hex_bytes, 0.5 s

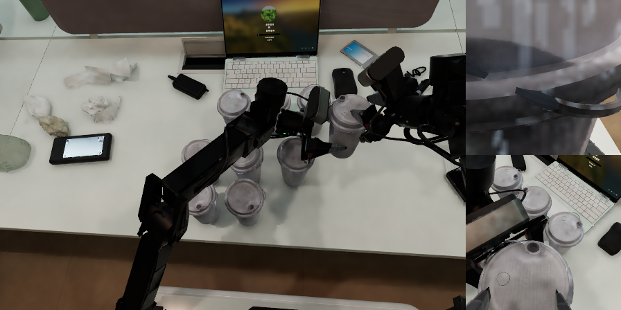R 183 594 398, -52 63 57, 76 4 65, 45. L 161 713 410, 97 15 -21, -21 -3 -98, 68. Camera 930, -10 88 46, 99 11 0

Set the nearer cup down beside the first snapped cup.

53780B7CD849C507DE00180F8098058008008006D0
